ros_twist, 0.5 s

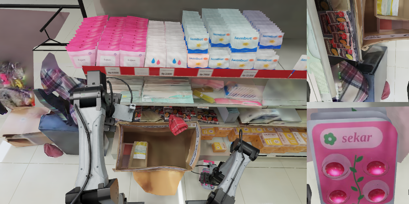R 195 -344 93, 16 -3 -99, -19 -98 0, 98. L 312 213 735, 41 -9 -91, -90 13 -42, 98. Camera -59 73 1268, 63 -3 -77, -3 -100 2

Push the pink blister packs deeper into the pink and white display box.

right_twist: {linear: {x: -0.107, y: 0.021, z: -0.026}, angular: {x: -0.02, y: -0.17, z: -0.01}}
right_gripper: {position: 0.098}
left_twist: {linear: {x: 0.000, y: 0.000, z: 0.000}, angular: {x: 0.00, y: 0.00, z: 0.00}}
left_gripper: {position: 0.098}
